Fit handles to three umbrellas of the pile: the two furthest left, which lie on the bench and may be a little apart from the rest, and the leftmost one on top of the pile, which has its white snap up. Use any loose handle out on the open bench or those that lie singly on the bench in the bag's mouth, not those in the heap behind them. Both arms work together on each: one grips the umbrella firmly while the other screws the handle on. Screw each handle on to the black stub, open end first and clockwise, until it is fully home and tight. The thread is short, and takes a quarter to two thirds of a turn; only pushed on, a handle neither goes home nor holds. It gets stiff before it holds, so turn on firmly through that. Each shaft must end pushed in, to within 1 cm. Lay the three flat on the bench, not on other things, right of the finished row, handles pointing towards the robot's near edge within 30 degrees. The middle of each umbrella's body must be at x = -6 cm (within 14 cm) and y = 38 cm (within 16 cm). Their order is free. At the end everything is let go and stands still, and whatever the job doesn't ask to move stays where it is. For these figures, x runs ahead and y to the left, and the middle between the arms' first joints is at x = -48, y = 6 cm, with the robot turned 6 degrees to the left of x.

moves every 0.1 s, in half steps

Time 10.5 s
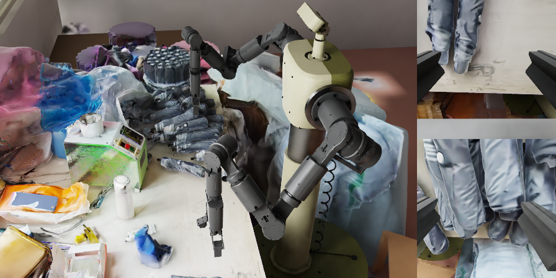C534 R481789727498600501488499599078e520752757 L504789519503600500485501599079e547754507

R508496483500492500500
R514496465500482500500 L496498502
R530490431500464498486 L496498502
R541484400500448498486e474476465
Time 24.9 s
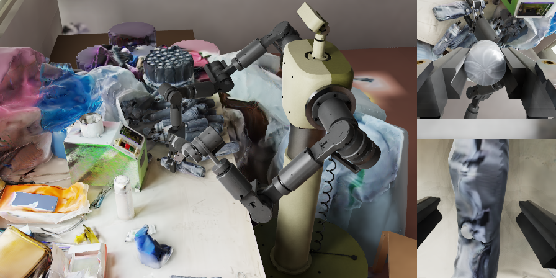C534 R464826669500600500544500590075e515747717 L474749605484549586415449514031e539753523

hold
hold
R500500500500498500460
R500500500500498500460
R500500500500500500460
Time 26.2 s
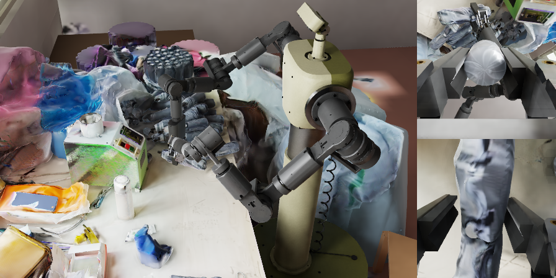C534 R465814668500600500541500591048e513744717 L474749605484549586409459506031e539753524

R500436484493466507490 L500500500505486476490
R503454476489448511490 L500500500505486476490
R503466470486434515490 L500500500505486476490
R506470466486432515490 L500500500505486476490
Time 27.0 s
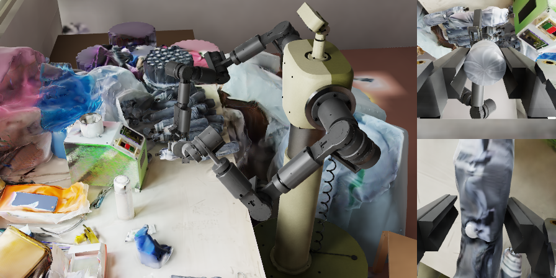C534 R467798655490596476445515582048e511743729 L474749605484550585401495484031e539753527

R504470466489436525490 L500500500505486476490
R504472466491434527490 L500500502504488478490
R504470468493436529490 L500502504504488478490
R506470468492438531490 L499504506504490484490
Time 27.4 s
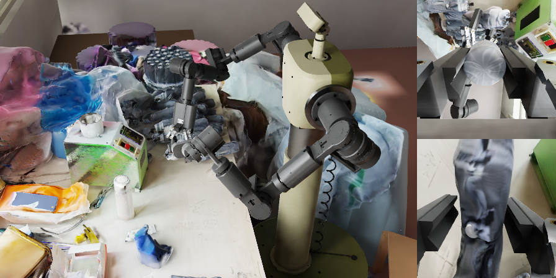C534 R468791648485592463410503543048e511743735 L474749606484550585404512475031e539753528

R504470466490436531490 L499506510501494490490
R504470466490440531490 L498508514501496492490
R504468464491444529490e503504510 L496508516e502504522
R507468458494462519490e498498486 L496508516e502504522
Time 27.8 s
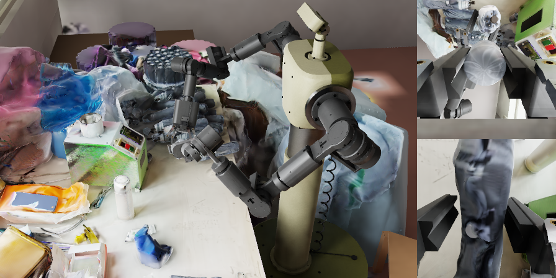C534 R469785641484586451402483501048e511743738 L474751609484550585405516473031e539754531

R509468453497482510490 L498508516
R508474461500490504490 L499506510
R505482472 L499502506
R502492486
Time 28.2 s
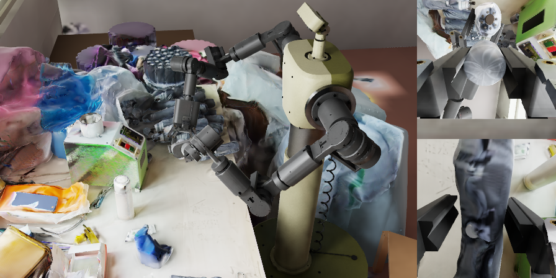C534 R470781633486585449402480494048e510741733 L474752610484550585405516473031e539755533

R500498496
hold
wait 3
L500506498
L500510496
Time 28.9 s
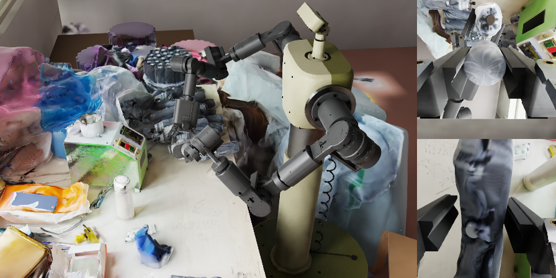C534 R470781633486585449402480494048e510741733 L474753610484550585405516473031e540756533

L501522492
L503532490502500498490
L503538488504502498490
L503540488
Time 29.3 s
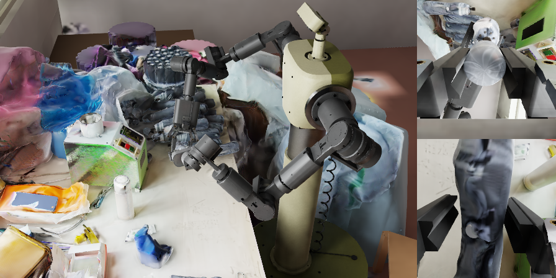C534 R470781633486585449402480494048e510741733 L474760608485549586405517474031e543759532

L499530506
L498520522
L497516524
L495514524
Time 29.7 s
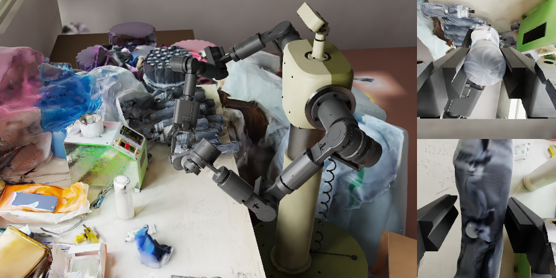C534 R470781633486585449402480494048e510741733 L474764612485548586405517474031e544761533

L496512522
L498510518e501502490
L499506510e502500484
L500504504
